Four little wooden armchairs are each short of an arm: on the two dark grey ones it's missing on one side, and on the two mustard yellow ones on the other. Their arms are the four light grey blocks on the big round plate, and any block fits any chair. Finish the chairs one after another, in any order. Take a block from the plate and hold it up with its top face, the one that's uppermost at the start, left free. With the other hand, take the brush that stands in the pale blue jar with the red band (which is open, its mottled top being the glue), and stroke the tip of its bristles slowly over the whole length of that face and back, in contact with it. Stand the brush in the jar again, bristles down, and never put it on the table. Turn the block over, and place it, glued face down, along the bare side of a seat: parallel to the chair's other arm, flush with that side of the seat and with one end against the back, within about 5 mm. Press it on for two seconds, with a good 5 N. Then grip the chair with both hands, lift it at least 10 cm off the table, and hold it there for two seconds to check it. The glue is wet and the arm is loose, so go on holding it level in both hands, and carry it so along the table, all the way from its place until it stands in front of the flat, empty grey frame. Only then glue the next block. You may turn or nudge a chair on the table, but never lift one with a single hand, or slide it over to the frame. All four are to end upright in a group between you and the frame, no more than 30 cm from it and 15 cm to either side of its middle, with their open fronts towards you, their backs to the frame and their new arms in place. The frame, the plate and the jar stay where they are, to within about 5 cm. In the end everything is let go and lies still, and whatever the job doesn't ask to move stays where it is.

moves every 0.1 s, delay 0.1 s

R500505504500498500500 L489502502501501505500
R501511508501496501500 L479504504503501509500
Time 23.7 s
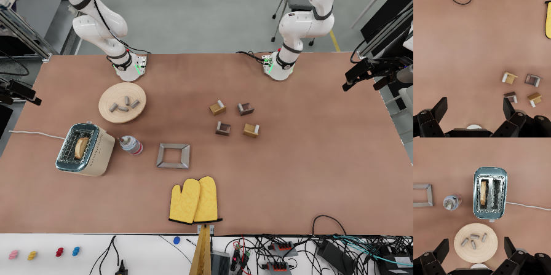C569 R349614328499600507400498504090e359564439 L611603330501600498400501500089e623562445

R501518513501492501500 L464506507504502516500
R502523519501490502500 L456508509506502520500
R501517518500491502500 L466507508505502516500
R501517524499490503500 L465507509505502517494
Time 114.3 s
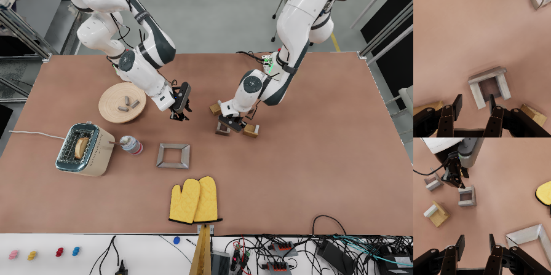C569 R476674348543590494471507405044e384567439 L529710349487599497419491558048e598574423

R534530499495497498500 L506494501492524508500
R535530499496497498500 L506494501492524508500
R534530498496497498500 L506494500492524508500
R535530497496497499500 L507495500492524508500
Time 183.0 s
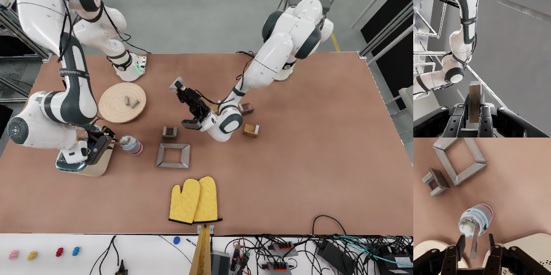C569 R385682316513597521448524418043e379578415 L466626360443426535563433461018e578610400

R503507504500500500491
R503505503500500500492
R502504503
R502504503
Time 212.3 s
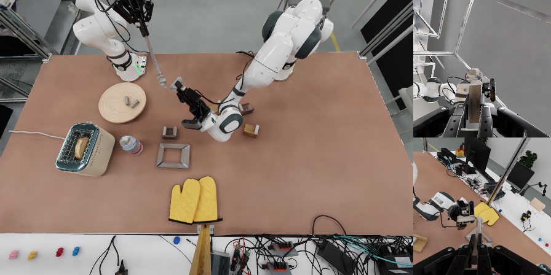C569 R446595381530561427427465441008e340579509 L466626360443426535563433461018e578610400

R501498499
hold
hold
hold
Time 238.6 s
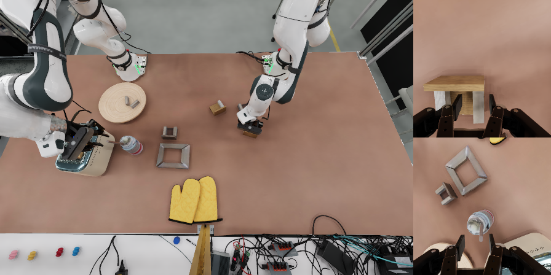C569 R386665314523596513447524418044e374573421 L557723352502600498407502535048e591574428

R551501519497501494500 L506456512501507505500
R550499520497502493500 L508468512501511507500
R551498520497502493500 L510478512501515507500
R538496517498503494500 L509487512501512506500
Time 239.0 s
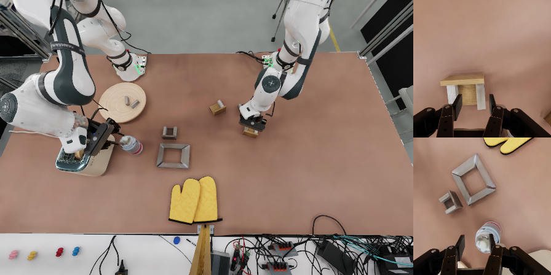C569 R400669317524597510451521416044e376571425 L557712351499600497409500542048e598570433

R538496517498502494500 L508491509500512506500
R540497517498502494500 L507492506499514507500
R546498517497502493500 L506491504499516509500
R538497515498503494500 L504492505500512509500
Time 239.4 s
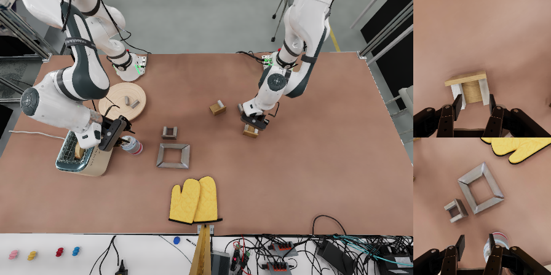C569 R411671319526596507452520414044e377570427 L560711351497600497416499554048e602568433

R539497516498503494500 L502491505500512509500
R541497517498503494500 L501492504499513510500
R546498518497502494500 L500492504499515510500
R537496516498502494500 L500492505499511509500
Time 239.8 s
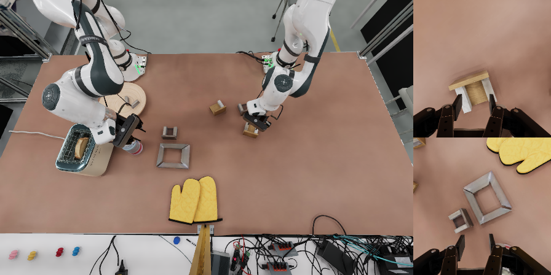C569 R422673322529596504454518413044e378570429 L562710350492600497424496565048e603568433

R538497516499502494500 L501492505499511509500
R539497516499502494500 L501492504498512510500
R544498516498502494500 L501492503498515511500
R536497514498502495500 L501493504498511509500
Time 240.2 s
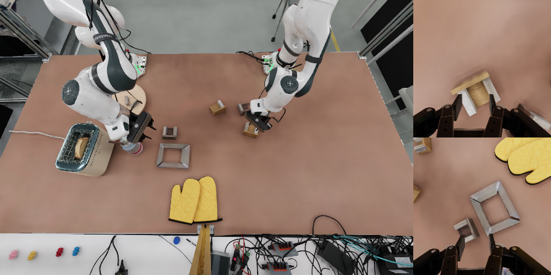C569 R434675325531595502456516412044e380569431 L563710348487599497433493574048e604568432

R538498515498502495500 L502492504498511509500
R540498515499502494500 L501492503498512509500
R545499515498502494500 L501492503498515510500
R535498512499503495500 L500492503498511509500
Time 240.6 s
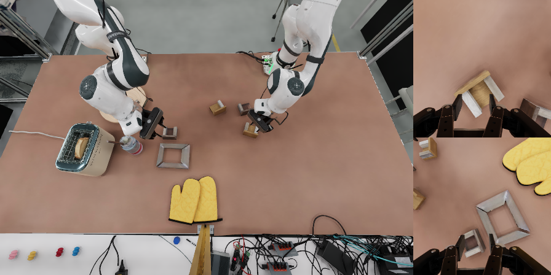C569 R445676328534594499458514411044e382569432 L564710347482598498443492582048e605568432

R537500512499503495500 L500492503498512509500
R540502512499502495500 L499492503498513509500
R545504512498502495500 L500492502498515510500
R536504508499502496500 L499492503499511509500
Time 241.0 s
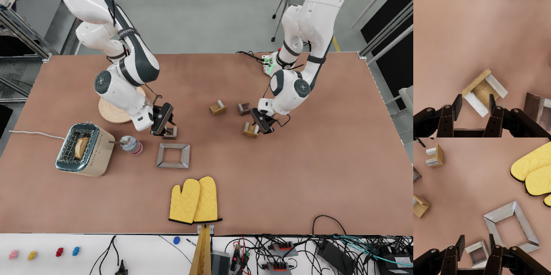C569 R456677332537593496459513410044e384570433 L566710346477597498455492589048e606568431

R538506508499502496500 L499492502500511509500
R541507507499502496500 L497492500500513509500
R547507508498502496500 L497492499499515510500
R538505505499502496500 L496492498499511509500
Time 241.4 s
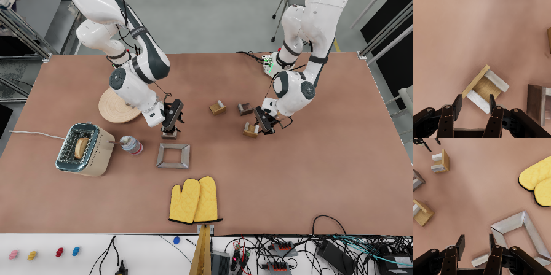C569 R466679335539592494461511409044e387570433 L568710345473596500467491594048e607568430

R541505505499502496500 L496493497499512509500
R543504504499502496500 L496494497499513510500
R550504504498502496500 L496495496499515510500
R542503502499502496500 L496496496499511509500
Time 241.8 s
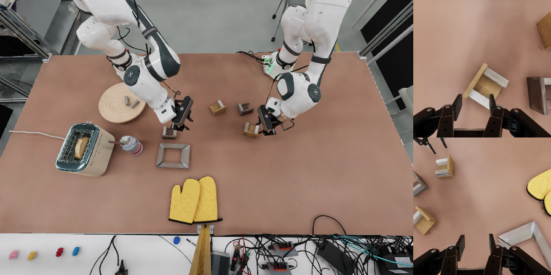C569 R476681338541591492462509408044e391572434 L569709345469595502480491598048e608568429

R545504503499502496500 L496498494499511509500
R546505502499502496500 L495499494498513509500
R551505503499502495500 L495499493498515510500
R543504502499502496500 L495499494499511508500
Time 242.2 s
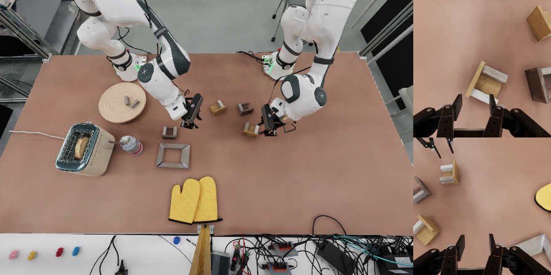C569 R487683341543590489463507407044e396574433 L570709344465594505494492599048e609569428

R545505502499502496500 L495499493499511509500
R547505503499502495500 L495498493498513509500
R552505504499502495500 L495498492498515510500
R543504502499502495500 L495498493498511509500
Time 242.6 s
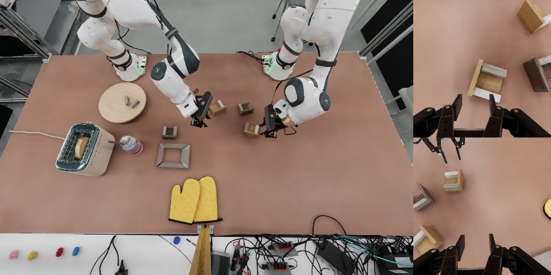C569 R498685344545588487465505407044e401577433 L572709342462592509507493600048e609570425

R545505503499502496500 L494498492499511510500
R547505503499502495500 L494498492498512510500
R553505504499502495500 L494497492498514511500
R544504502500502495500 L493497492498510509500
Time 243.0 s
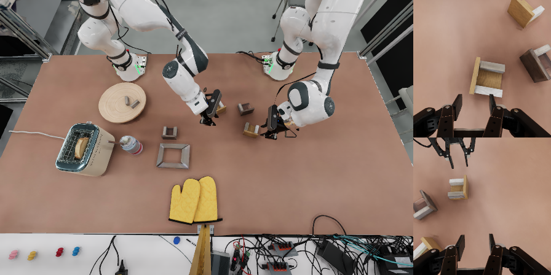C569 R509687346547587485466502406044e406581433 L573709341460591513520495598048e609571423

R545506502500502495500 L493497493499508509500
R547508502499502495500 L492497494499508509500
R552509503499502495500 L492497494499509509500
R544507502500502496500 L492497494499506508500
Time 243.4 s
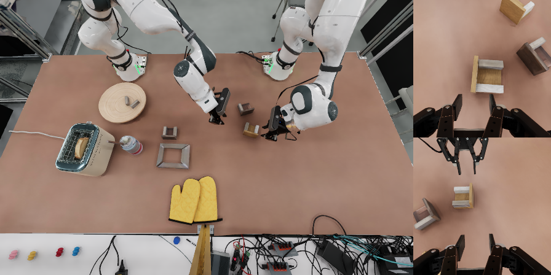C569 R520689348550585483467500406044e412586432 L574710340458590516529497596048e609572421

R545512500500502496500 L491497495499503507500
R546515497500502496500 L490497496499502507500
R550519496499502496500 L490496498499501506500
R541515496500502496500 L490496498499501506500
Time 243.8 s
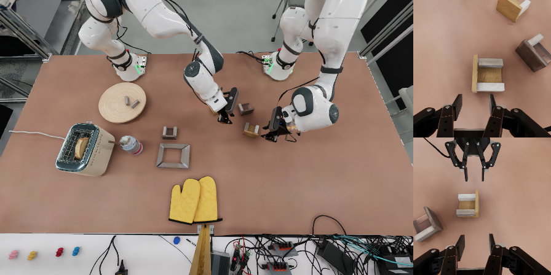C569 R531693350551584482468499405044e418592432 L574710339458589517533498594048e608573419

R539521493500502496500 L493496498500500505500
R534523491501502497500 L495497498500500504500
R532523489501503497500 L498499498
R529521489502503497500
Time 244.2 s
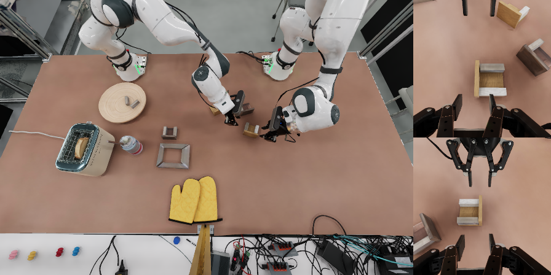C569 R539700350552583481469498405044e423600431 L572709339453587517534499594048e609573419

R525515490502503497500
R522512490502502497500
R519509491502502497500
R517507491502502497500
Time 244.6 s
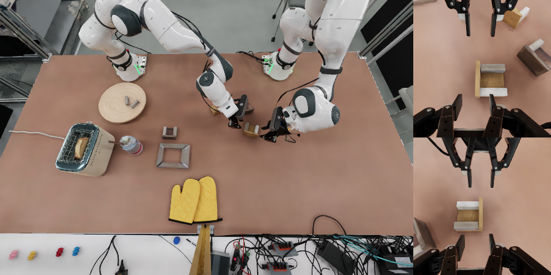C569 R544706349552583480469497405044e427607429 L572709339453587517534500594048e609573419

R515507492502503498500
R514506492503503498500
R513507492503503498500
R512507492503502498500
